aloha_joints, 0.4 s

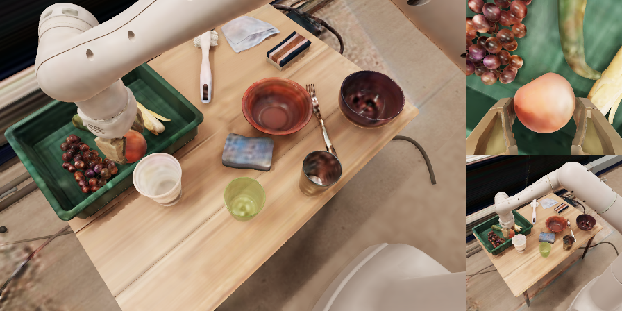R joints 29 60 35 57 -33 73 -146, 677 218 61, 0 0 -100, 47 -88 0, 91. Camera 297 271 618, 33 -31 -89, -69 -72 -1
[0.498, 1.047, 0.606, 0.998, -0.571, 1.269, -2.551, 0.56]

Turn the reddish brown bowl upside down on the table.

[0.500, 1.004, 0.608, 0.994, -0.551, 1.312, -2.558, 0.57]
